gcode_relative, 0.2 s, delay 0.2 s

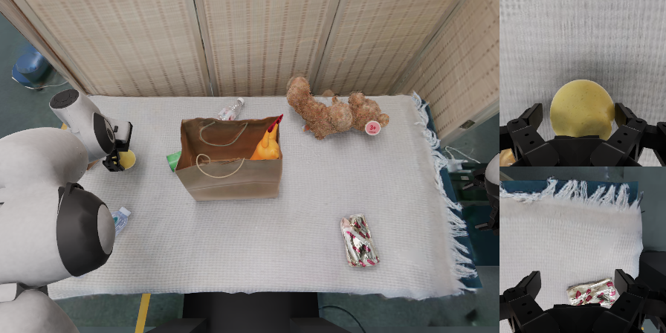R 374 -548 265, 0 0 -100, -100 1 0, 85. L 620 428 42, 0 0 -100, -100 0 0, 85. Camera 215 -15 892, 39 0 -92, -1 -100 0

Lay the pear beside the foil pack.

T1 G91 G1 X0.0 Y0.0 Z0.0 A0.0 B0.0 C0.0 S84.6
T2 G91 G1 X0.5 Y0.2 Z0.0 A0.1 B-0.1 C-0.1 S41.9
